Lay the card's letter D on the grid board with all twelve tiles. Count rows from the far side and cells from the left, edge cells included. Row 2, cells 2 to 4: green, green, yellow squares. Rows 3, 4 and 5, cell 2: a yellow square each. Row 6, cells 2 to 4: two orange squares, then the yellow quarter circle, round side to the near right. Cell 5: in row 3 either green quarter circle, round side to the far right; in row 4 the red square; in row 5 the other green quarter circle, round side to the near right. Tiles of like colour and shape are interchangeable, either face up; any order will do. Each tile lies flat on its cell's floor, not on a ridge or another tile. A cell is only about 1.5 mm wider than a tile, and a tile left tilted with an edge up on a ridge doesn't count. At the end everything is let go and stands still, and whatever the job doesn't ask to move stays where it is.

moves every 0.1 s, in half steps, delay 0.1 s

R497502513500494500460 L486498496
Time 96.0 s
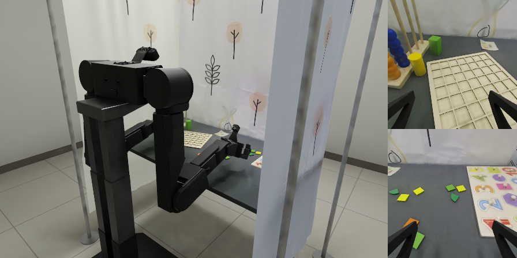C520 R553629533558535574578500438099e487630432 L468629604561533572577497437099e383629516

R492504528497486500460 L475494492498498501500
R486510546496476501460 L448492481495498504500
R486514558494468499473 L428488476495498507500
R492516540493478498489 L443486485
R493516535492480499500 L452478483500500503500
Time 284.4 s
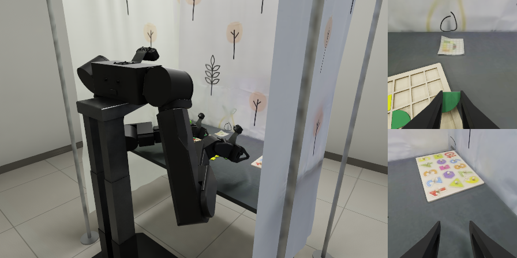C520 R552621496579545541546500411038e505617406 L514638601558545568576499435023e412618556

L462500492495484494500
L455500499496478495500
L451500497496478495500
L467506491496488495500
L474506491496490495500
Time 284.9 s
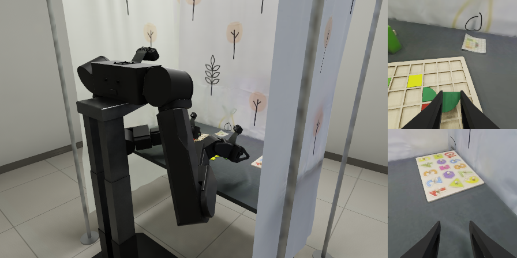C520 R552621496579545541546500411038e505617406 L503638602547545576586495449023e409622551

L471508493493488498500
L474508491494490499500
L478506492496492498500
L481506493494494499500
L481506493494494499500
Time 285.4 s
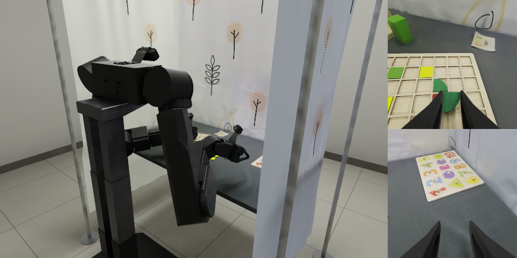C520 R552621496579545541546500411038e505617406 L499639601542547578590493456023e408623548

L484508493494496499500
L485514489493496501500
L488514489493498501500
L492508491
L493504495
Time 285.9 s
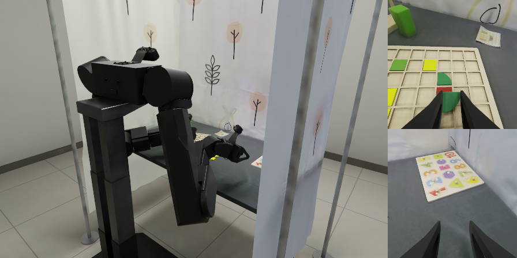C520 R552621496579545541546500411038e505617406 L497640600539551577591492459023e408624547

L493504495
L492504496
L492504496
L492504496
L493504495
L492504496
L493504495
L496502495
L496502495
L495504497
L496504495
L495502497
L495504497
L495502497
L495504497
L495504497
L495504497
L495504497
L495504497
L497502497
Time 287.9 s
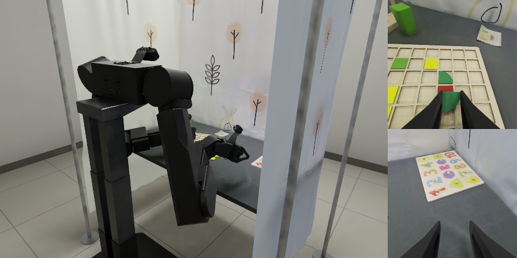C520 R552621496579545541546500411038e505617406 L496641600539551576591491459023e407624547

hold
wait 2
L495506497497498503500
L491512495493496504500
L493512495493496504500
L495510494493498504500
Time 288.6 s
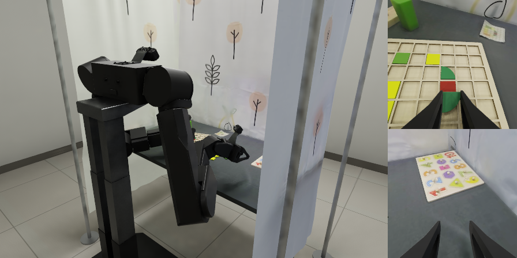C520 R552621496579545541546500411038e505617406 L495642599537555575592491461023e407624546

L496510495494498502500
L495506497
L493508495497498503500
L491508495495498504500
L491504495497496503500
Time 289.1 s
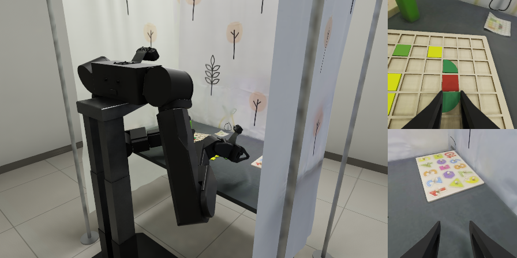C520 R552621496579545541546500411038e505617406 L493644598535559573592491463023e407624546

L495500497
hold
hold
hold
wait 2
L500502497501500502514
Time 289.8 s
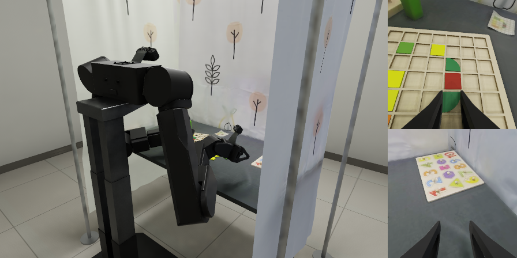C520 R552621496579545541546500411038e505617406 L492644598533560573593491465023e407624546

L499502498500500500508
hold
hold
hold
hold
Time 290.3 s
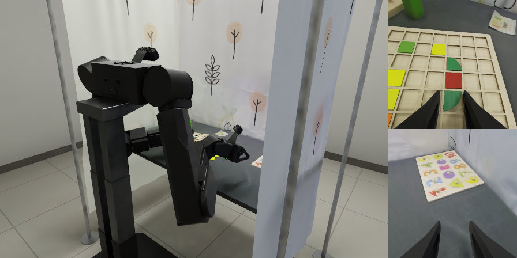C520 R552621496579545541546500411038e505617406 L492644598533560573593492465031e407624545

L503494503504502499500
L504490507507502499500
L503486510510500497508
L503482513513500497508
L506482510513502497505
L512478511516502497500
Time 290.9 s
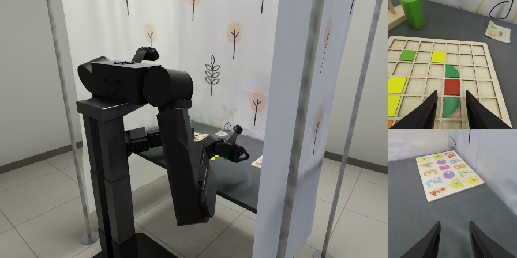C520 R552621496579545541546500411038e505617406 L493641600535553577593492464037e407624545

L536482493509510498500
L560488476503518500500
L567490471501518502500
L568488475500516503500
L568490475495518504500
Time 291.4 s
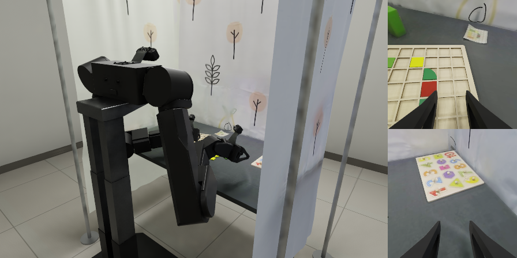C520 R552621496579545541546500411038e505617406 L502639594544550575588492454037e410624545

L572494468495520504500
L545494486500512503500
L543496480497512505500
L549498472496516508500
L569492461496520508500
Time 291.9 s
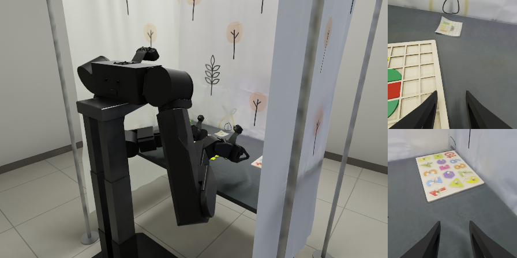C520 R552621496579545541546500411038e505617406 L514639586551555566582492443037e417622546

L549490477498512504500
L542492478499512506500
L544500468496518511500
L559496456496522511500
L545488476498512504500
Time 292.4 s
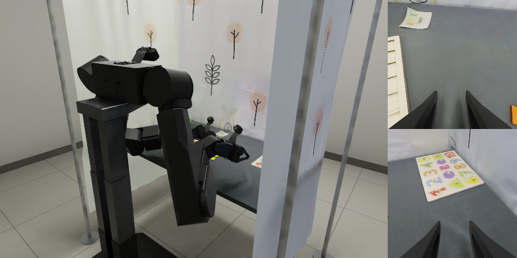C520 R552621496579545541546500411038e505617406 L526640576556562554572494431037e425620547

L538492474498514507500
L537502464497518515500e538474523
L548494457499520514500e547468526
L539484481502512506500
L527490485501510507500
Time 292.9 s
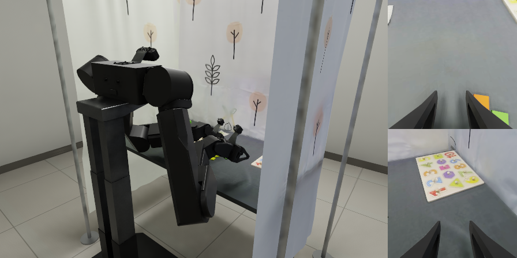C520 R552621496579545541546500411038e505617406 L535639565558569543562496422037e433616550

L517504480499510511500
L522498479501512510500
L524492482501510507500e528476518
L520492493502506506500e526474522
L514492501505506506500
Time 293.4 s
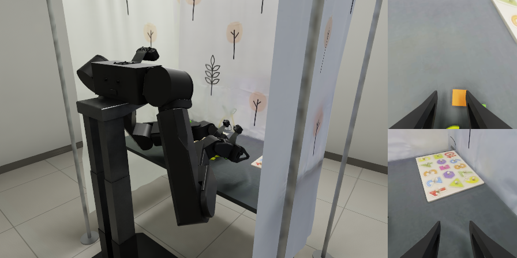C520 R552621496579545541546500411038e505617406 L539640557557574535555497417037e438613550

L511496501502504506500
L510498497502504506500
L513496494502504506500
L513494494502506506500
L511494501501504504500e518478519
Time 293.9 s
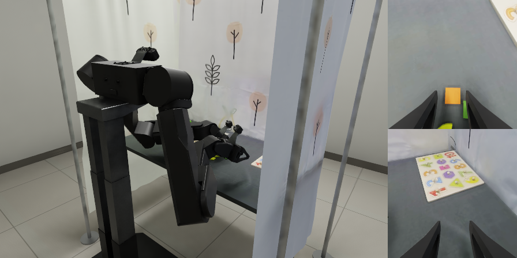C520 R552621496579545541546500411038e505617406 L540640554555577532552499415037e440611552

L508494509e514480520
L505492519507500502500
L503496519
L501498520
L501498520506498501500
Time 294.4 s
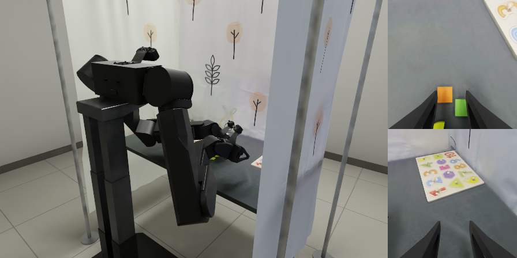C520 R552621496579545541546500411038e505617406 L541639552555578529550498413037e443609553

L501496520
L501498520
L500498518
L501498517
L501496517
L501498517
L501498520
L500498518
L501498520
L501498517
L501498517
L500498518
L501498520
L501498517
L501498517
L500498518
L501498520
L500498518
L501498517
L501498517
L501498517e510474531
L500498518e518452553
L502490530511502501500e523438565
L500488537511500501500
L500488528511500501500
L500494516
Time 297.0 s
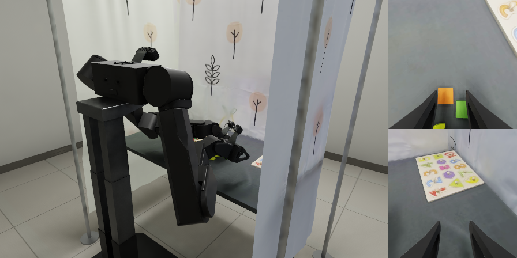C520 R552621496579545541546500411038e505617406 L542640552554579530550498414037e446602561

L500494516
L500494516
L500494516
L500492516
L500494516
L502494514
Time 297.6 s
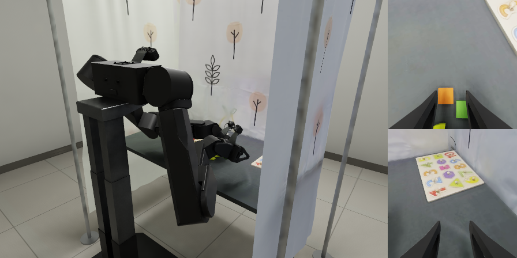C520 R552621496579545541546500411038e505617406 L542640552554578531550499414037e446601561

L499496514
L499496514
L499496514
L499496514
L499496514
L501496510
L501498504
hold
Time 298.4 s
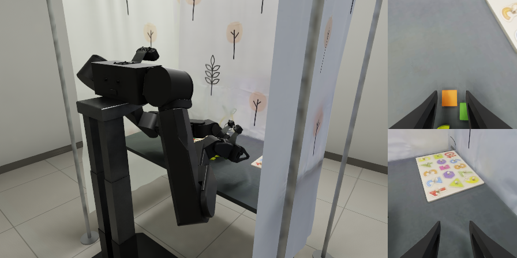C520 R552621496579545541546500411038e505617406 L542639554554578532551500414037e446601561

hold
L505500503502502496500
L511500507506502492500
L514504514511500488500
L518508516513500484500
L508518509506500492500
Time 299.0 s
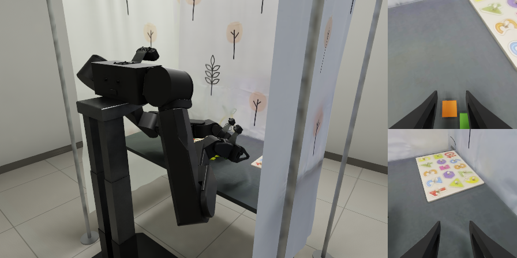C520 R552621496579545541546500411038e505617406 L546636556562569536549502413037e446601561

L496532498
L494536492
L495538494
L495534494
L489532491494498505500
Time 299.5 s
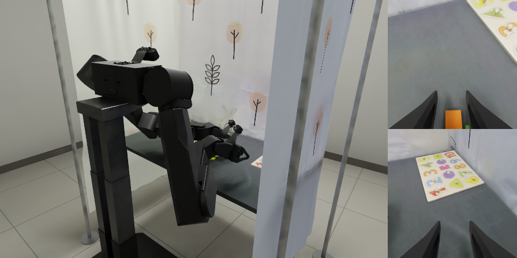C520 R552621496579545541546500411038e505617406 L547639558564566539548505413037e445602561

L487530485491498508500
L487530485489498509500e503500497
L491524486492498506500e503498497
L496512493
L499508496
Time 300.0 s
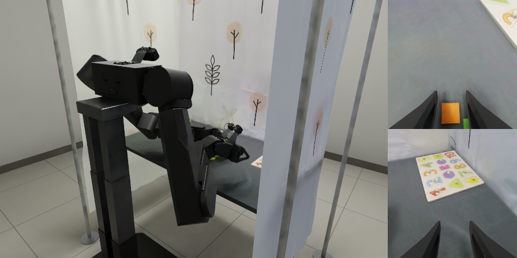C520 R552621496579545541546500411038e505617406 L545643556561571536549502413037e445602560

L500506497
L499506496
L499506496
L501506494
L501506494
L499506496
L500506497
L501506494
L501506494
L501506494
L500506497
L500506497
L499508498
L499506498
L499508498
L500506497
L499506496
L497506497
L499506496
L499506496
L499506496
L499506496
L499508496497498503500
L499512498495498504500
L496514495492498506500
L491514489489498509500
L494510487491498508500
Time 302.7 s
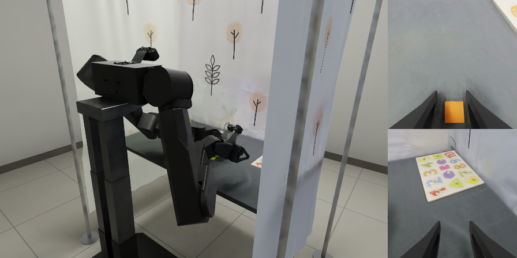C520 R552621496579545541546500411038e505617406 L543645557557574535550503413037e445602560

L495508488494500505500
L498506488493500504500
L498506488493498504500
L494510487491498508500
L493510485491500508500
